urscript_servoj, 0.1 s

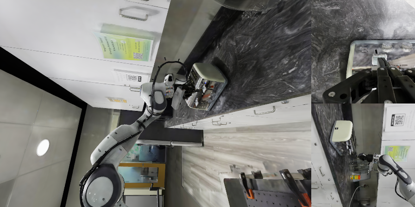R joints 5 17 -6 -112 5 138 -19, 652 3 193, 16 3 -99, -26 97 -2, 0. Camera 199 -518 534, 53 84 -14, 1 -17 -99
servoj([0.0931, 0.2993, -0.1014, -1.9461, 0.0834, 2.4055, -0.3349])
rq_move(255)

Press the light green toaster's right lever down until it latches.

servoj([0.0826, 0.3386, -0.0887, -1.8897, 0.1122, 2.3853, -0.3744])
